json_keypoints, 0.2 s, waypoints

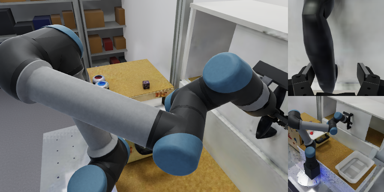R 523 -114 427, 79 0 -62, 0 -100 0, 58. Camera 40 -358 768, 30 77 -57, 93 -37 0
{"arm": {"points": [428.7, -114.3, 501.5, 522.9, -74.9, 427.4, 523.0, -152.9, 427.2]}}

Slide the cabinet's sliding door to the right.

{"arm": {"points": [407.8, -113.3, 502.7, 502.3, -74.5, 428.6, 501.9, -152.5, 428.4]}}
